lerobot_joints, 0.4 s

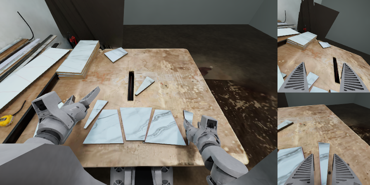R joints -135 7 -6 -155 1 -38 -15, 173 -263 72, 74 -20 -64, -26 -96 0, 62. L joints 141 -18 -10 -168 -18 31 -11, 226 267 251, 94 2 -34, 13 -94 31, 119. Base. Head 0 48. Camera -107 24 635, 66 0 -75, 0 -100 0
{"right_j1.pos": -135.3, "right_j2.pos": 7.3, "right_j3.pos": -6.5, "right_j4.pos": -154.5, "right_j5.pos": 0.7, "right_j6.pos": -38.4, "right_j7.pos": -14.7, "right_grip.pos": 52, "left_j1.pos": 140.5, "left_j2.pos": -18.2, "left_j3.pos": -10.0, "left_j4.pos": -168.4, "left_j5.pos": -17.6, "left_j6.pos": 30.9, "left_j7.pos": -10.8, "left_grip.pos": 99, "forward.pos": 0.0, "left.pos": 0.0, "turn_left.pos": 0.0, "pan.pos": 0.0, "tilt.pos": 48.3}

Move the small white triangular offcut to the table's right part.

{"right_j1.pos": -133.3, "right_j2.pos": 7.3, "right_j3.pos": -4.6, "right_j4.pos": -146.4, "right_j5.pos": 1.5, "right_j6.pos": -32.3, "right_j7.pos": -14.0, "right_grip.pos": 52, "left_j1.pos": 140.5, "left_j2.pos": -18.2, "left_j3.pos": -10.0, "left_j4.pos": -168.4, "left_j5.pos": -17.6, "left_j6.pos": 30.9, "left_j7.pos": -10.8, "left_grip.pos": 99, "forward.pos": -0.3, "left.pos": -0.1, "turn_left.pos": 0.0, "pan.pos": 0.0, "tilt.pos": 48.2}
